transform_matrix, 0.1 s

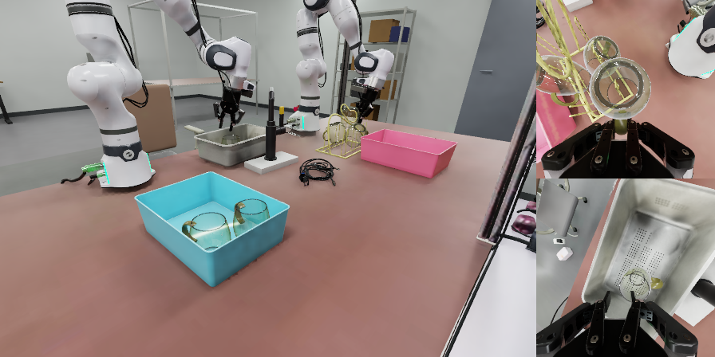R 26 -107 148, -20 -13 -97, 83 51 -24, 44. L 299 568 121, -18 -22 -96, -86 51 4, 17. Camera 990 -823 429, -64 65 -40, 71 70 1
right matrix: -0.528 0.826 -0.200 0.026 0.849 0.512 -0.126 -0.107 -0.002 -0.237 -0.972 0.148; gripper: 0.044
left matrix: -0.481 -0.857 -0.183 0.299 -0.829 0.513 -0.223 0.568 0.285 0.045 -0.957 0.121; gripper: 0.017

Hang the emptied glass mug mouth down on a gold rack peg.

right matrix: -0.527 0.825 -0.203 0.023 0.850 0.512 -0.126 -0.108 0.000 -0.239 -0.971 0.141
left matrix: -0.473 -0.861 -0.185 0.296 -0.826 0.507 -0.249 0.560 0.308 0.035 -0.951 0.081; gripper: 0.000
